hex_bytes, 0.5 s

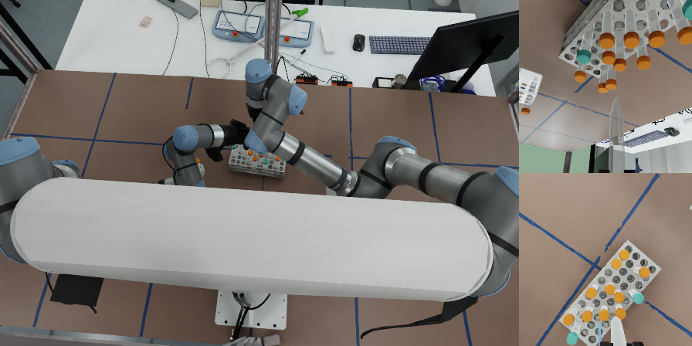R 0 1074 674, 1 100 -1, 51 -1 -86, 22. L -12 1100 667, 72 56 41, -51 3 86, 15. Camera 1394, 0 91 42, 100 0 0

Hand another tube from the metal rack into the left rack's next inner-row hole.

8157FC7B28008008009697FC8037FE7FA7FA7FFFFF
